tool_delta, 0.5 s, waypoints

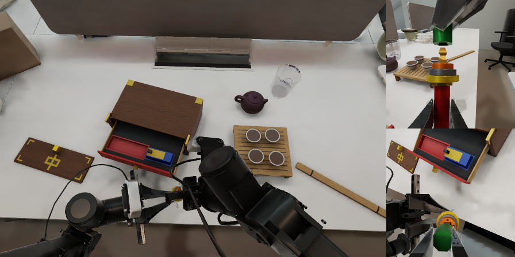R -7 531 118, -51 80 32, 86 47 19, 20. L -55 610 109, 97 3 22, 22 0 -97, 16. Camera 750, 0 90 44, 100 0 0

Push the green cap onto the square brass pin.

R498502503500501500480 L501500500500500500484
